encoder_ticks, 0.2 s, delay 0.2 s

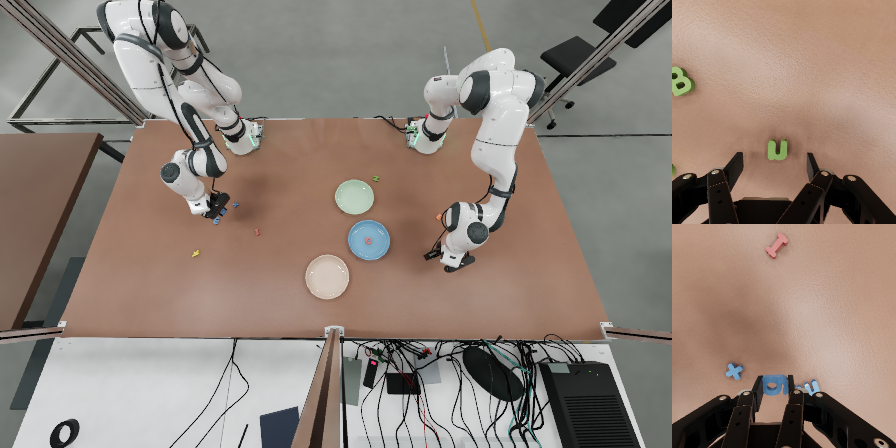R joints 5 6 -7 -148 2 154 -66, 443 -542 69, 0 0 -100, 89 -45 0, 32. L joints -3 37 -3 -105 3 142 -31, 641 477 21, 0 0 -100, 41 -91 0, 75. Camera 854 30 1051, -33 -1 -94, 0 100 -1
2106,2113,1970,363,2066,3795,1295,32,2018,2467,2019,852,2082,3660,1695,75

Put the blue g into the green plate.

2164,2067,2017,334,2050,3780,1425,0,2018,2489,2022,874,2085,3661,1695,74
